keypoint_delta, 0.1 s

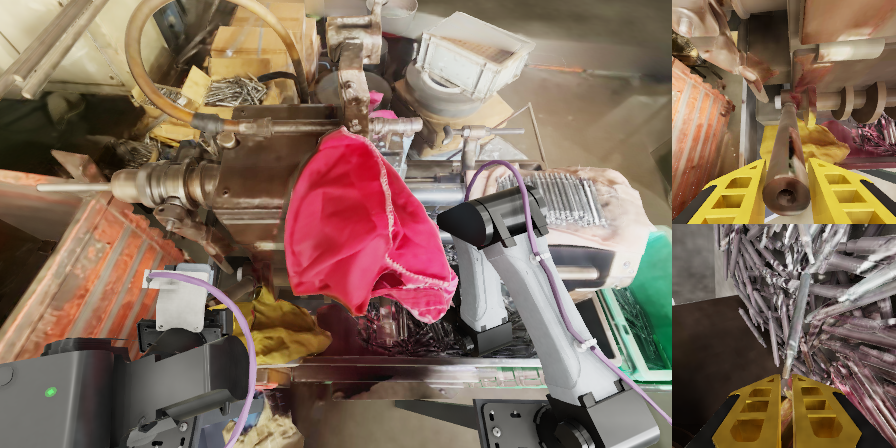R 168 754 225, -47 70 54, 42 71 -57, 4. L -189 456 103, -2 74 67, 100 6 -3, 26. Camera 539, -1 88 48, 100 1 0

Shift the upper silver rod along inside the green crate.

R500502509507501503501495506 L500500500474499501526502499
